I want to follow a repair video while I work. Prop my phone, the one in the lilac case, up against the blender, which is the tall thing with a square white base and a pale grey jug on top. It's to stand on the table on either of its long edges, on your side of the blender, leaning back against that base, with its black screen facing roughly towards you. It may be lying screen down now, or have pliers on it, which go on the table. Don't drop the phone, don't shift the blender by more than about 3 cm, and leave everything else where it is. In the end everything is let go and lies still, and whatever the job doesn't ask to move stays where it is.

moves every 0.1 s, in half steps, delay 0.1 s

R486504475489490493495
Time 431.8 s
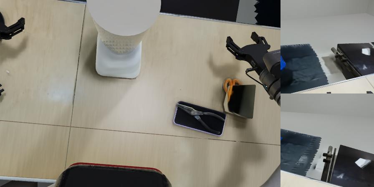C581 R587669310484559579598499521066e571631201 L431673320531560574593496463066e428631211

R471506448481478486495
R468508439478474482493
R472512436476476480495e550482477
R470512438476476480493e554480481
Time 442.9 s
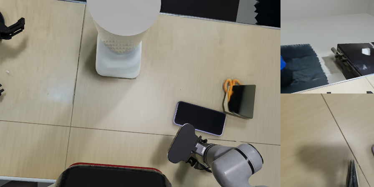C581 R559708231500600500553500585026e585622185 L431673320531560574593496463066e428631211

R498502500500500500514
R498502500500500500510
hold
hold
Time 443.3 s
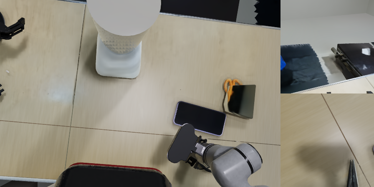C581 R559709231500600500553500585038e585622185 L431673320531560574593496463066e428631211

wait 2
R500492500500500500507
R500482500500500500507
R500466500500506500515e517494512
R502454500500512500512e517494512
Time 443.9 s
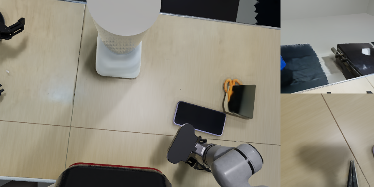C581 R559706231500600500554500584046e585622185 L431673320531560574593496463066e428631211

R516440505500522500517
R529432509498534500511
R519460506500518498506
R502488500
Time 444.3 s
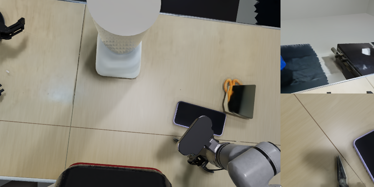C581 R562695232500600500568500574064e588622187 L431673320531560574593496463066e428631211

hold
hold
hold
R506500501498508504500 L522504478492500497500
R512500505499514508500 L542508456481502494500
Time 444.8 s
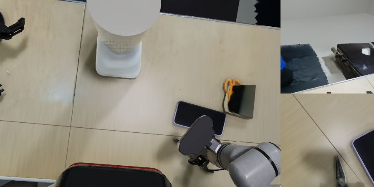C581 R562694232500600500568500573064e588622187 L432673320532560573593495464066e428631211

R517502507501514508500 L550512449479502494500e490498479
R514502505501514508500 L546510452481502494500e484494475
R514502505501514508500 L539510448480502496500
R514502505501514508500 L539510448480502496500
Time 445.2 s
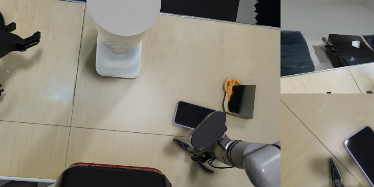C581 R565694234494600501575504566064e589620185 L443674310536568563592485464066e427630208

R514500505499514508500 L548510449481502494500e487496485
R514500505499514508500 L549510447479502494500e476492484
R513500507501514508500 L540510450482502496500
R515502507501514508500 L540510454482502496500
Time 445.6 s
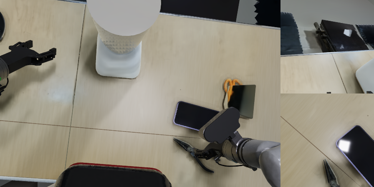C581 R567694235488599502581508558064e590619183 L453676299541575552591475466066e425630206

R515502507501514508500 L550510451479502494500e488496497
R514500505501514508500 L552508455481502494500e480494498
R514500505501514508500 L546508458486502497500
R515500507501516508500 L548510455484502497500
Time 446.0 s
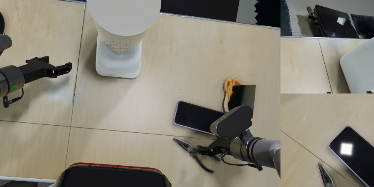C581 R570694237482598504586513549064e591618182 L464678290544580541589466469066e424629205

R515500507501514508500 L554510457483502493500e492498503
R515502507501514508500 L557510463488502495500e486496501
R515502507501516508500 L553510465490502497500
R513500507501514508500 L551510469488502497500
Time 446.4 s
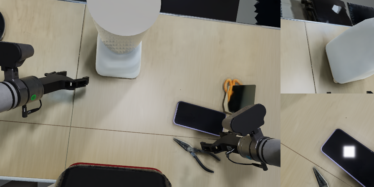C581 R573694239477597507590518540064e591617180 L475680281548582532587460473066e424629205

R513500507501514508500 L557512469488500497500e505502510
R515500507501514508500 L566512470492500497500e501500508
R515502507501514508500 L556512475494502497500
R515502507501514508500 L558512479494502497500
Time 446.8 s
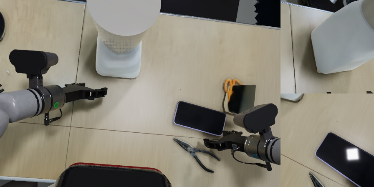C581 R575695240473596510592523531064e591617180 L487683274550583525586455476066e426630207

R513500507501514510500 L566512480494502497500
R513500509501514508500 L567510482494502497500e508502521
R513502509501516508500 L565510482e500502526
R513502509501516508500 L561514484498504500500
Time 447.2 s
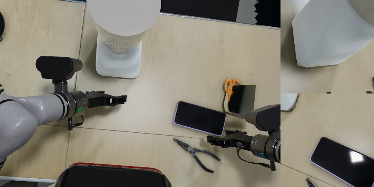C581 R578695242468594513593529521064e591616180 L501685269552583520585452478066e431631209

R513502509501514508500 L561514484
R511502509501514508500 L569512484498504498500
R511502511501514508500 L571512484496504498500e504500546
R511502511503514508500 L565512488498506498500e499498556
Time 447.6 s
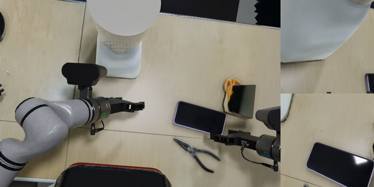C581 R580696243464592517593534511064e591616180 L514689265553583516584451478066e435632213

R509502513503514508500 L561514490502510500500
R509504511501514510500 L565518488500508500500
R509506511501514508500 L569514488500508498500e514488569
R507506513503514508500 L567512490502510500500e517482577
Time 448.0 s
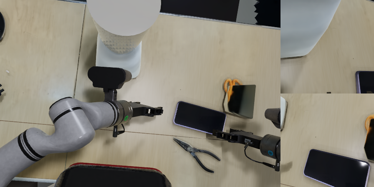C581 R583697244461589521592540502064e591617180 L527693262554583512583450476066e437631224

R505506512503514510500 L564514492502512500500
R505506512501514508500 L562512492504512500500
R503502510500508504500 L542506494502506500500e521478554
R503502510502506504500 L536504495502506500500e520478544
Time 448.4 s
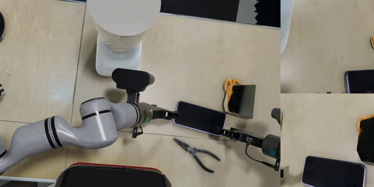C581 R584698246458587525589545494064e591617181 L539696260554583509582450471066e442627237

R505502508502508504500 L530508499502506500500
R503502508502506504500 L532506495502506500500
R503502506502506504500 L528504493e521478534
R503502506 L524502496500506500500
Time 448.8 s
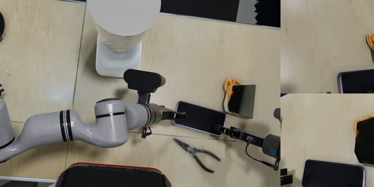C581 R584699247457586528588547490064e590618181 L545698259554583508581450469066e447624244

R503500506500504502500 L516502501
R502500504 L514502499
R503500506500504502500 L516502495
R503500506 L516502497502504498500
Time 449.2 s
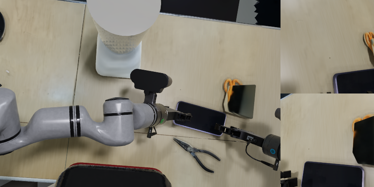C581 R584699247457585529587548488064e590618182 L549698258554584507580450467066e450620248

R503500506502504502500 L516502497e514480523
R501498506 L510502497e512478525
L502498504
hold
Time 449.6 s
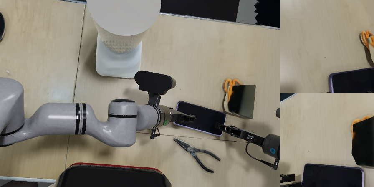C581 R585699248456585530586549487064e590618182 L551699258555583507579450466066e452618252

hold
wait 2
R500506500 L502506498
R498510500 L502512498
R496512500 L504514498e513488511
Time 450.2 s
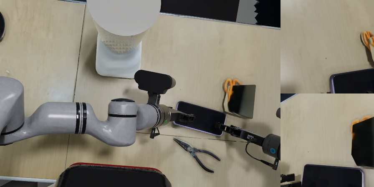C581 R585700248456585530586549486064e590618182 L551700258555583507579450465066e453617252

R496514502500498500500 L504512498498500500500e513484515
R494514503 L504510502
R494512503500496500500 L502512500
R496510502 L504510496
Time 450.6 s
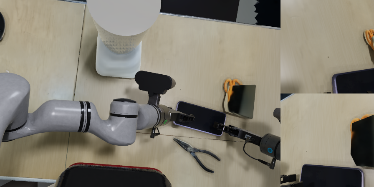C581 R584702248456585530586549487064e589619183 L551702258555583507580450466066e455615254

R498508502 L502506498e511488511
R498508500 L500506498e511484513
R498508500 L501504506
R498508500 L500504502
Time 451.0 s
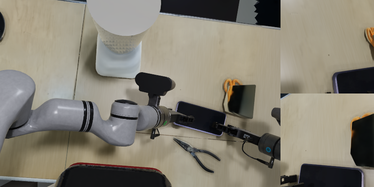C581 R584704249456585530586549487064e589619184 L552704257555583506580450466066e456614255

R498506500 L502506500
R498506500 L502506498
R500500500 L500500500
L500500500
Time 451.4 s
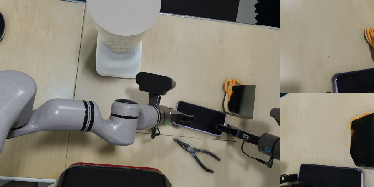C581 R584705249456584530586549488064e589619184 L552704258556583506579449466066e456614255

hold
hold
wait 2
R496498500 L502498498
R488494503 L506494497
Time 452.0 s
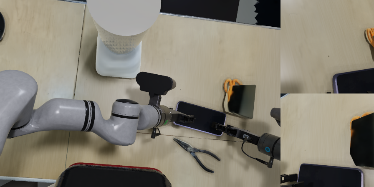C581 R584704249456585530586549488064e589620184 L552704258555583506580450466066e457614255

R484496503 L512496495
R482500500 L516498495
R486504499 L514502495
R490506501 L512502497
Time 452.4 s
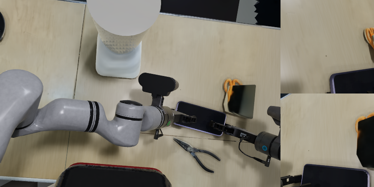C581 R581704250456585530586549488064e588620183 L554704257555583506580450467066e459612255

R490504501 L510500497
R486502501 L508500497e508492503
R482500502 L506500495
R482498502 L512500495
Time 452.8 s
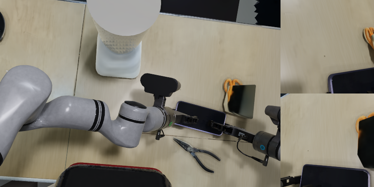C581 R581704250457585530587548488065e587620183 L555704257554584507580451466066e462609257

R480496500 L511496493
R482494500 L523494488e516492499
R476488500 L519486484499504494500
R468482503 L510480483497502494500
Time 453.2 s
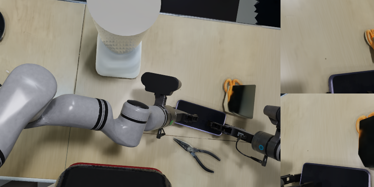C581 R581704250459586530587547487066e587621182 L555704258553584508581452466066e463608258

R460476502501498506500 L505472486
R452470502501498506500 L501464488497502494500
R460480502503498508500 L507472489497502494500
R468490501503498508500 L517482490499502494500
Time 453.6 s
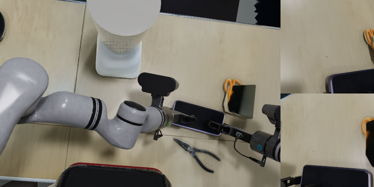C581 R578700250460586530588546487066e585621180 L552701257553585508581452466066e461607259

R470492503501500508500 L523484486497502492500e495508494
R470492505501498508500 L524486482497504492500
R472494505501498508500 L524486480495502492500
R472494505503498508500 L522486480495504492500
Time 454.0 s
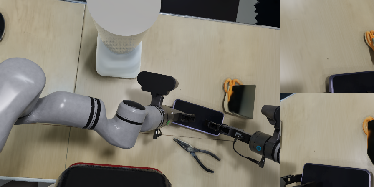C581 R577700250459586530588546486067e585621180 L552701258553585509581453466066e460608259

R472492505503496506500 L522484482497504492500
R472492505501498506500 L525484484497502492500
R472494505501498508500 L524484482497504492500
R472494503503496508500 L524484482497504492500
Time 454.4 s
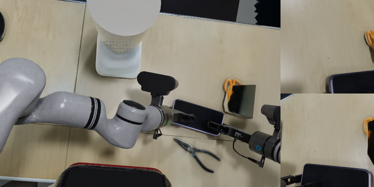C581 R577700250460587530588546486067e585621180 L552701258552585509582453466066e460608259

R472492505503496508500 L522484482497502492500
R472492505501498508500 L522484482497502492500
R472492505501498508500 L522484482497504492500
R472492507503498508500 L524484482497504492500
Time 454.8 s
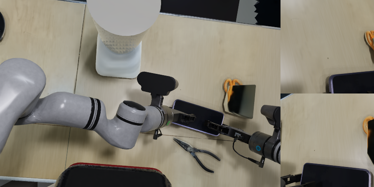C581 R577700250460586530588546486067e585621180 L552701258552585509582453466066e460608259

R472492505503498508500 L524484482495504492500
R445484513503494508500 L495476488495500492500
R418476524503490508500 L469468495497496492500
R414476522503490510500 L468472501499496494500
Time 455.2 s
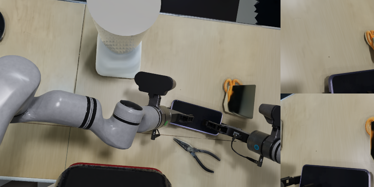C581 R574700251460587530588545487067e584621180 L548700258552585509582453468066e457608260

R414476522503490508500 L468474503499496492500
R406478525503488508500 L460474502499496490500e427520493
R412480524505488510500 L466476503499496492500e435520488
R412480524507490507500 L468480505499494492500
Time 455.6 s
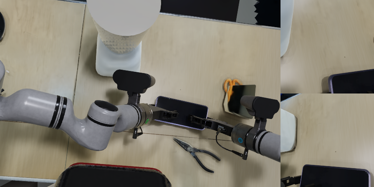C581 R562697255458586528589545492067e580624182 L536698261552585512583453471066e443610261

R406482527507488507500 L462480505503494490500
R410482524507488509500e491508511 L468482505503496492500
R412482526507490507500e495506511 L470480505503496492500
R408480526509488507500 L466478505503496490500e430524454
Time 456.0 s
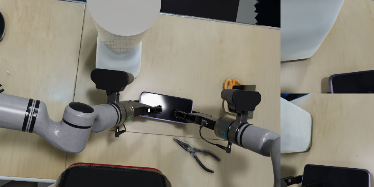C581 R551696259457586528589545497067e577626184 L524697264551584518585454475066e431612258

R414480524509490507500 L472480503503496490500e437526449
R410478524515490507500 L470482505509492489500
R404478527523490506500e484500483 L465478507519496488500
R415480518519492508500e501494484 L478480500515498489500e448530412
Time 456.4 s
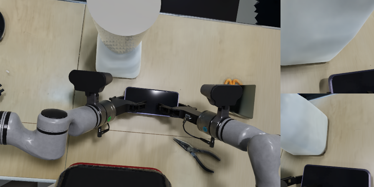C581 R539694264457584533590543506067e573627184 L512697268550582527586455475066e419616246

R425480513525492508500 L484476497521498486500e472572280
R421480519535492505500 L482472498529494483500
R413478518537496507500e471486448 L470474497532488481500e540526211
R417474520533498509500e488482459 L474468506534488481500e543490289
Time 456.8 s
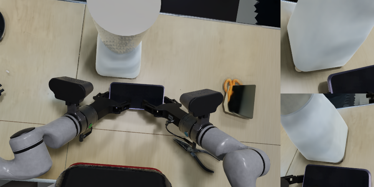C581 R528693268457577547590538520067e569625177 L501697270550576541586462466066e413625213

R438480506521496508500 L494470503520488480500e528482393
R448482503521498508500 L505472506520494482500
R446484503523498508500 L503472512527498486500
R446486499519498510500e509490487 L501474508525500490500
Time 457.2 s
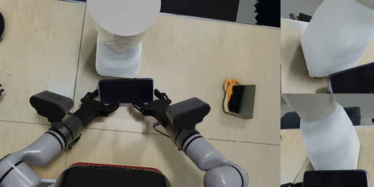C581 R521691272457566562590532528067e568622170 L494696271552564556585462464066e417622188

R458488498511498509500e516496499 L512474503515502493500
R459490496509498507500 L512474505515502493500
R460488498511496505500 L511474507517502490500
R459490496511496505500 L509478507517502490500
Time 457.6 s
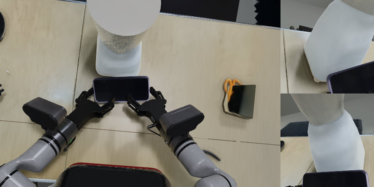C581 R518690273457559569590530531067e570621169 L491695272553558563585466460066e417620184

R459490496511496507500 L509476507517502492500
R459492496511496507500 L507476507516502495500
R461492495511496505500 L509476507515502493500
R467494495504496504500 L514478505511502493500e491502511
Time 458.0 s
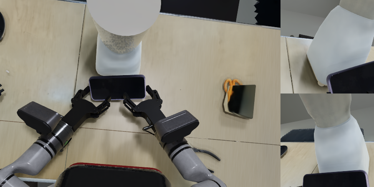C581 R515689274457552574590527533067e572621169 L488695273553551568585468458066e417620183

R473496492 L520478502508502495500e491502511
R477496494 L524480500501502492500
R477496492 L524482500501504494500
R477496492 L524482500504504496500
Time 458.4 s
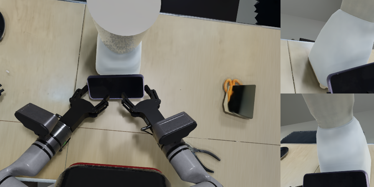C581 R514689274457551575590527533067e572621170 L488694273553549569585468458066e415620184

R477496492 L524482498504504496500
R477496492 L524482498504504496500
R477496492 L524482498504504496500
R477496492 L524482498504504496500
R477496492 L524482498504504496500
R477496492 L524482498504504496500
R477498492 L524482498504504496500
R477506494498500504500 L522474504504508496500
R478514496498504504500 L521466510504514496500
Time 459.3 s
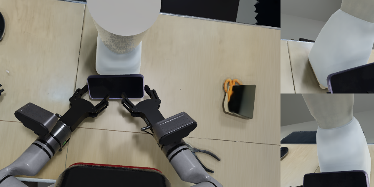C581 R515689274458551575591527533067e571621169 L488694274554549569584468457066e415620185

R474510502498504504500 L520468516506514497500
R475504508500502504500 L520476516504510498500
R477504512 L522482518504506496500
R479506514 L524488520504504496500
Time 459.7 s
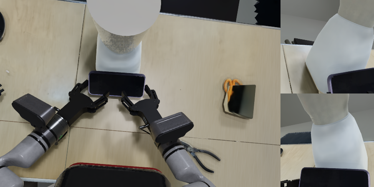C581 R515692275461551577592527529067e568622170 L488692277557549566582468452066e410620190

R477508514 L524496516
R477506512 L523496512504502496500
R477504510 L523494510504502496500
R476498504 L525488506504502496500
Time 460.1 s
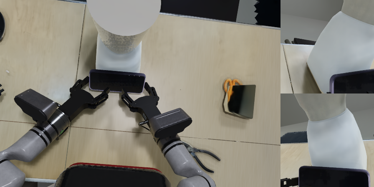C581 R515696278461551576592527528067e569624174 L488694279557549566582469452066e410621194

R476498504e491506507 L525488506503504494500
R476500506 L523492508503504494500e500506520
R474502506 L525494506504504496500
R474500506 L524492504
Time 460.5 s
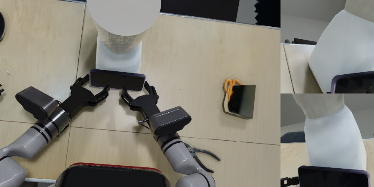C581 R515697279461551576592528528067e569625176 L488696281557549566582468452066e411622196

R476496504 L524488502
R476490502 L524484500504502496500
R476490500 L524482500504502496500
R476490500 L524482500503504494500
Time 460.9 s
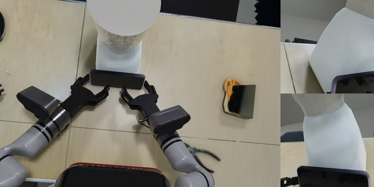C581 R515699279461552576592528528067e569626177 L488697281557549566582469452066e411622197

R476490500 L524482500504504496500
R476490500 L524482498504504496500
R476490500 L524482498502502496500
R476490500 L524482498504502496500
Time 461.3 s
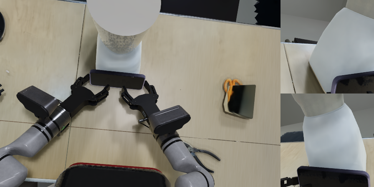C581 R515698279461552576592528528067e569626177 L488697282557549566582469452066e411622197

R476490500 L524482498503504494500
R476490500 L524482498503504494500e497500508
R476490500 L524482498504504496500
R476490500 L524482498
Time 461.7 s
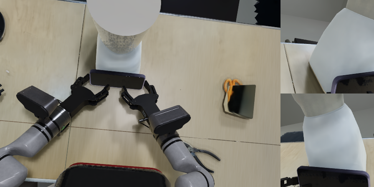C581 R515698279461551576592528528067e569626177 L488697282557549566582469452066e411622197

R476490500 L524482498502504496500
R476490500 L524482498502504496500
R476490500 L524484498504504496500
R476490500 L524484498504504496500
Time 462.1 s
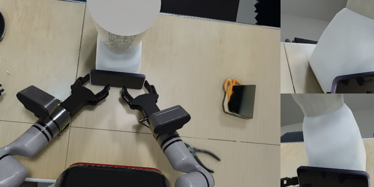C581 R515698280461551576592527528067e569626177 L488697282557549566582468452066e411622197

R476490500 L524484498504504496500
R476490498 L524484498504504496500
R476492500 L524486498504504496500
R476496502 L524488496
